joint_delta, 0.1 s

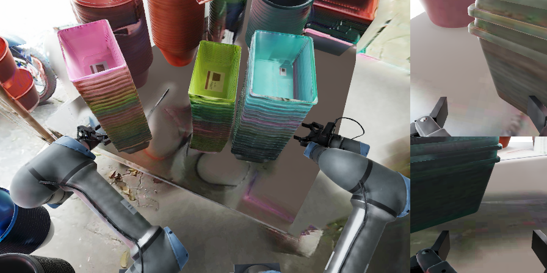R joints -124 -165 -71 -21 159 -77, 686 -522 83, 58 73 -36, 78 -63 0, 88. L joints -43 -165 -84 9 31 54, 743 471 46, 80 -40 -45, -44 -90 1, 87. Camera 71 0 1188, 47 -3 -88, -4 -100 2

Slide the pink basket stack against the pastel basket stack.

L495504504485492511501
